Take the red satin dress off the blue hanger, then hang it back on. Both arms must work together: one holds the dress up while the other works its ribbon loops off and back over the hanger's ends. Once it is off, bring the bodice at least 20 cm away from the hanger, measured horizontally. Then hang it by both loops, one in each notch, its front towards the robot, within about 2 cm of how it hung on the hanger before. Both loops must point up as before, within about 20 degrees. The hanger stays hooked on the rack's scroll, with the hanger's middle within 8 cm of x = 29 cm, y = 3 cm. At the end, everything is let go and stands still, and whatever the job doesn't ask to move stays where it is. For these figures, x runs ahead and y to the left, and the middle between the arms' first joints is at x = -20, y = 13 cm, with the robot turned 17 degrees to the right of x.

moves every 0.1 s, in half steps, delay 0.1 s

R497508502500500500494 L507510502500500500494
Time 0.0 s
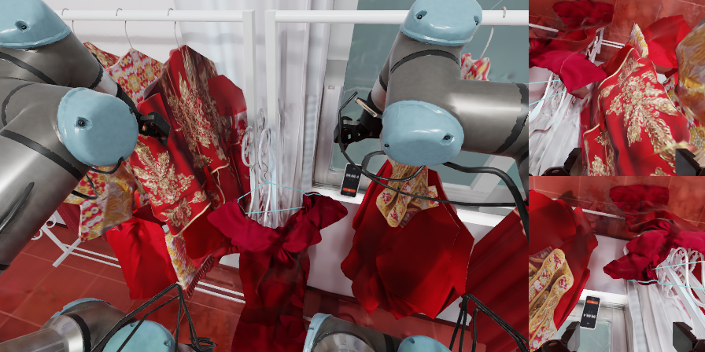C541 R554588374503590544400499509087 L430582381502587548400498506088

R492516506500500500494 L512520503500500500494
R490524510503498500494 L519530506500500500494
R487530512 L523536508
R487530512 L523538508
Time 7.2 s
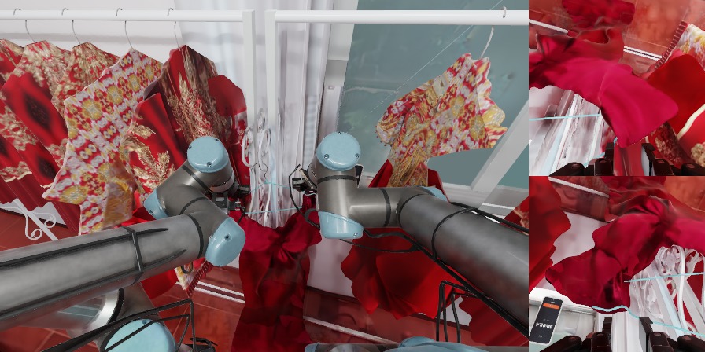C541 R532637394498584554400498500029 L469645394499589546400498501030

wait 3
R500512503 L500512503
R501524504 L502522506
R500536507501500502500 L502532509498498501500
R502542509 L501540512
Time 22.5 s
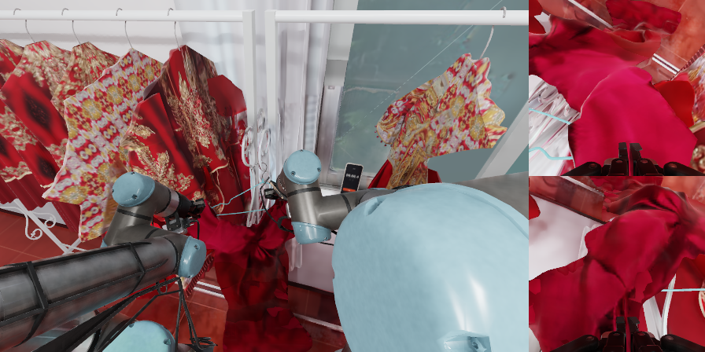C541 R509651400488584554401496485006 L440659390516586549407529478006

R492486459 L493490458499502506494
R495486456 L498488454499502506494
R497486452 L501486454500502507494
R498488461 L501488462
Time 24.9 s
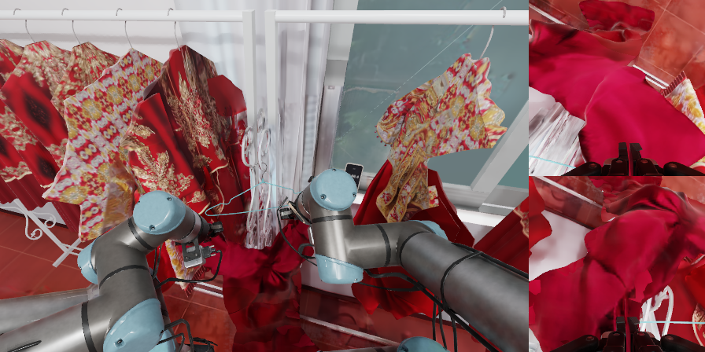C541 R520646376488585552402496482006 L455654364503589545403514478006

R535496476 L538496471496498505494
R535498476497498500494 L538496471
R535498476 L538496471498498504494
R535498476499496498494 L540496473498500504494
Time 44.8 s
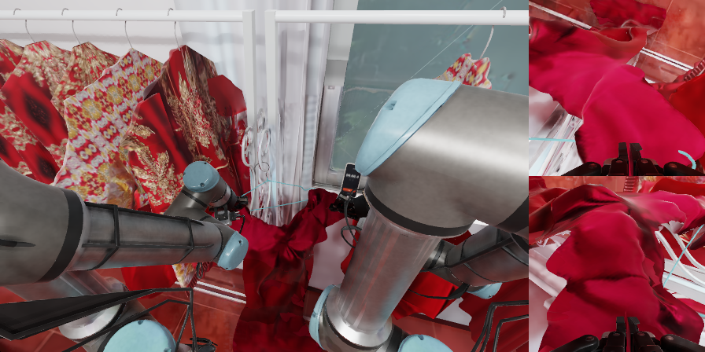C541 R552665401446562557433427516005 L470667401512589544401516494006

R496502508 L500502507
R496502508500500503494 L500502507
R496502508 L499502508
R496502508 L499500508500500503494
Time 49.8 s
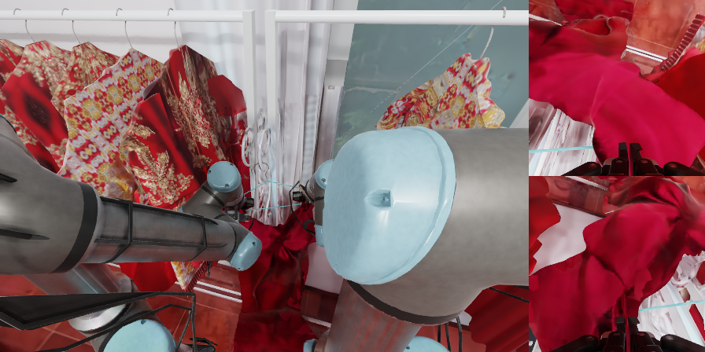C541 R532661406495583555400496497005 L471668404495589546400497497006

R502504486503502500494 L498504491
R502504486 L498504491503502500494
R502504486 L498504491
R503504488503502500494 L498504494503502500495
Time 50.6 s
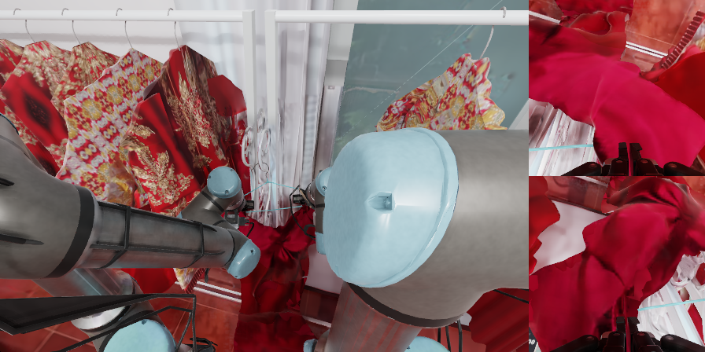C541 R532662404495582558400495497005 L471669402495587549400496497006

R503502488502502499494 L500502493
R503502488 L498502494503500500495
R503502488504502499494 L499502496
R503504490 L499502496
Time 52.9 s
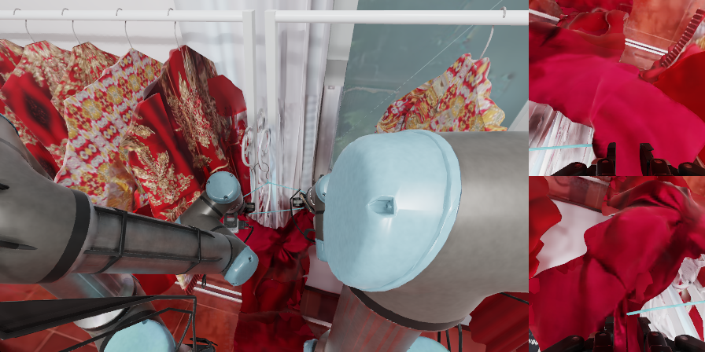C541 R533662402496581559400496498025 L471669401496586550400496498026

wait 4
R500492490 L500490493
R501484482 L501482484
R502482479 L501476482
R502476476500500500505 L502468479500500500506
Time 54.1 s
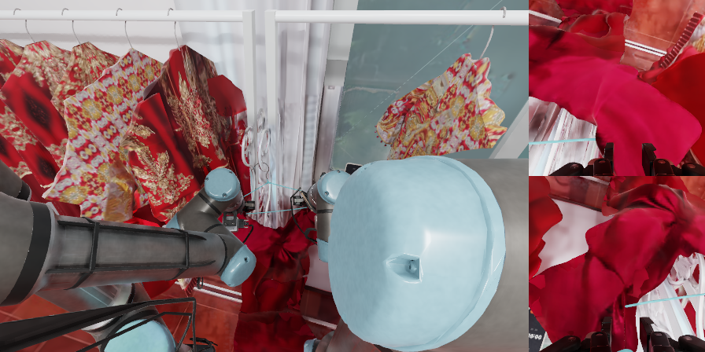C541 R533657399496580560400496498030 L471664398496586550400496498031

R500460483497500500528 L499458486499502498527
R499456486496500498528 L499456488497502500527
R498454487496502498526 L497454490497502500527
R499454488496502498511 L497454490496502498515
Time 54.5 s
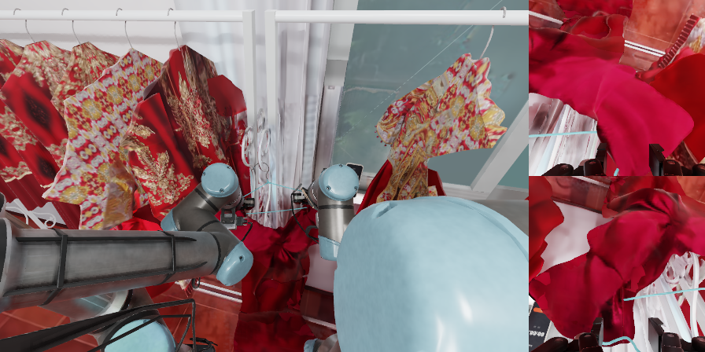C541 R533652397496581559400496498053 L471659396496587550400496498051

R497454490 L497454490
R497458490 L497458490
R497458490496502498520 L496458491496502498520
R496458491494502499520 L496458491496502498520
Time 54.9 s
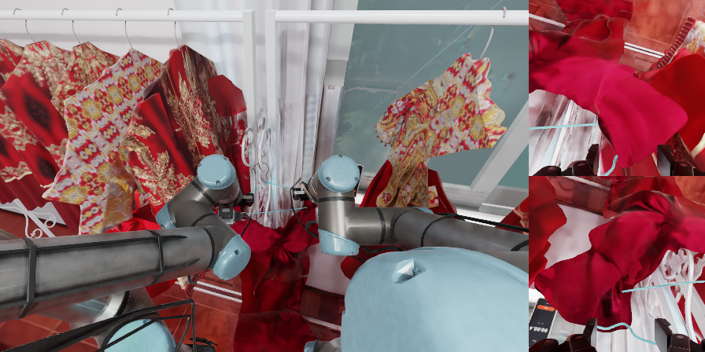C541 R532647395497582558400497499058 L470654395497587548400497499059

R497456492494502499520 L496458491494502499520
R497454492494502499519 L496456491494502499520
R497452492494500499505 L496456491494502499508
R497462492 L495464494
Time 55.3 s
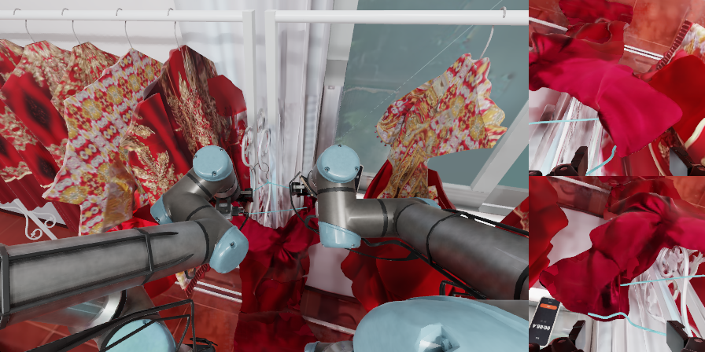C541 R532641394497583556400497500078 L470649394498588547400497500079

R498472494 L496474495
R499484496 L498484497
R500492497 L499490498
L499494498
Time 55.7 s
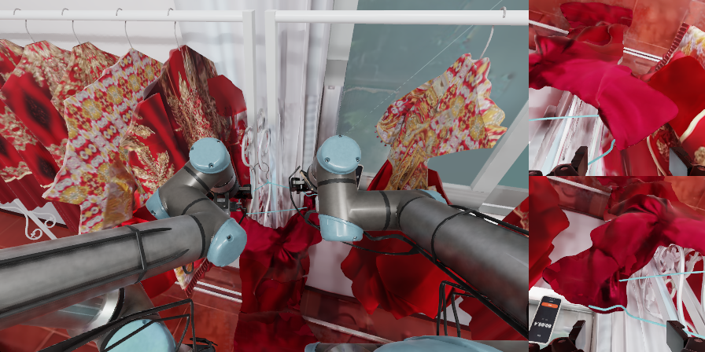C541 R532638394498584555400497500078 L470646394498589545400498500079

hold
hold
hold
hold
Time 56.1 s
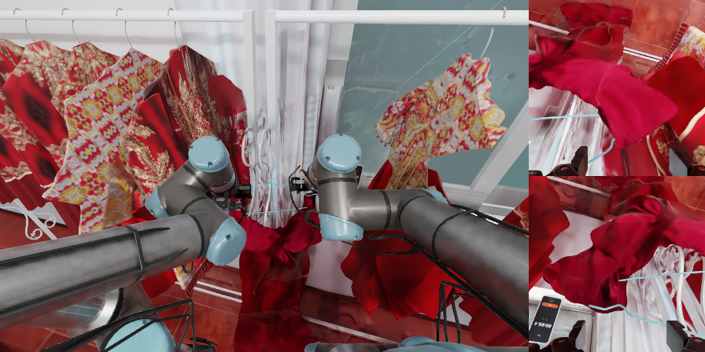C541 R531637394498584555400497500078 L469645394498589545400498500079

hold
hold
hold
hold
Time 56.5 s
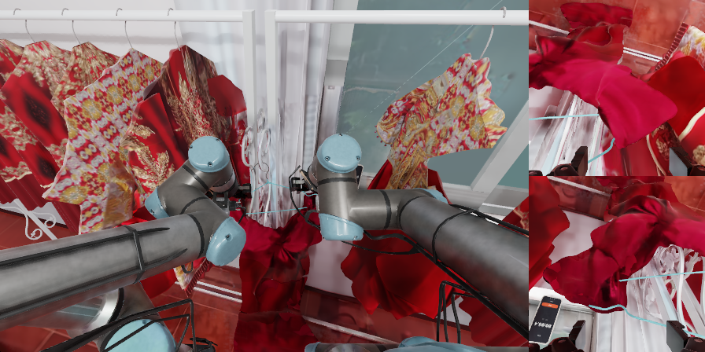C541 R532637394498584555400497500078 L469645394498589545400498500079

hold
hold
hold
hold
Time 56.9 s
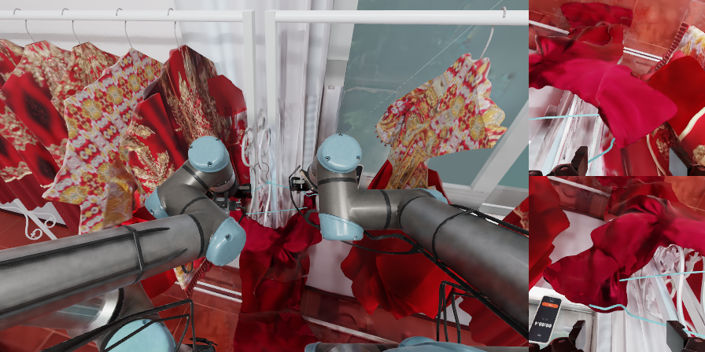C541 R532637394498584555400497500078 L470645394498589545400498500079

hold
hold
hold
hold
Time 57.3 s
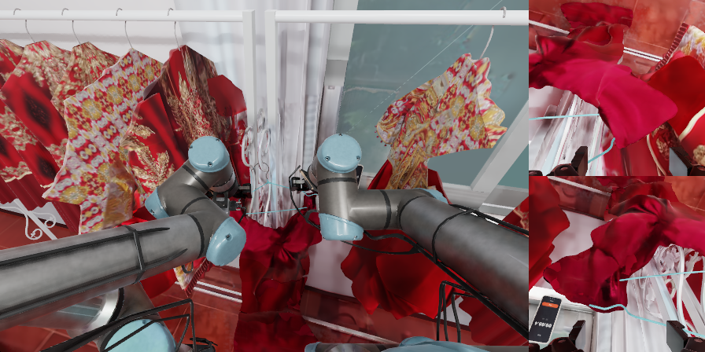C541 R532637394498584555400497500078 L470645394498589545400498500079

done
